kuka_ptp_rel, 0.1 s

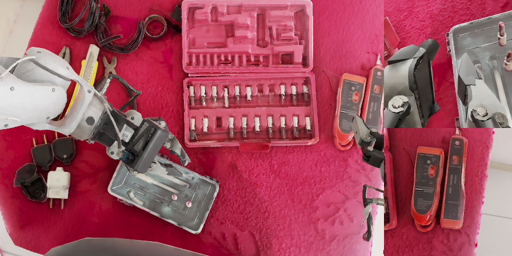R joints -90 -80 92 -127 -77 -4 64, 450 -230 163, 80 15 -59, 18 -98 0, 121. L joints 8 -42 31 -91 66 -23 37, 306 61 91, -13 -90 -41, -94 24 -23, 13. Camera 197 8 956, 19 6 -98, 29 -96 0

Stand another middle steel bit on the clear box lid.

L: PTP_REL {A1 -0.67, A2 -1.93, A3 -1.81, A4 1.07, A5 1.95, A6 -1.87, A7 -2.60}
L: GRIP(13.2)
